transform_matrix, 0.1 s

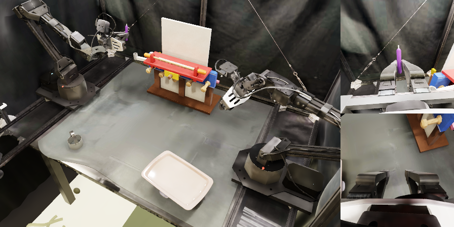R 64 -266 214, 18 55 -82, 96 -28 2, 29. L 243 301 277, 99 -11 6, -11 -99 4, 11. Camera -682 -461 855, 64 36 -68, 49 -87 0
right matrix: 0.216 0.960 0.177 0.064 0.788 -0.279 0.549 -0.266 0.576 0.020 -0.817 0.214; gripper: 0.029
left matrix: -0.053 -0.111 0.992 0.243 0.043 -0.993 -0.109 0.301 0.998 0.037 0.057 0.277; gripper: 0.011

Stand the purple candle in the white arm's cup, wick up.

right matrix: 0.217 0.960 0.176 0.064 0.788 -0.278 0.549 -0.266 0.576 0.020 -0.817 0.214
left matrix: -0.165 -0.283 0.945 0.213 0.107 -0.958 -0.268 0.255 0.980 0.057 0.188 0.288; gripper: 0.000
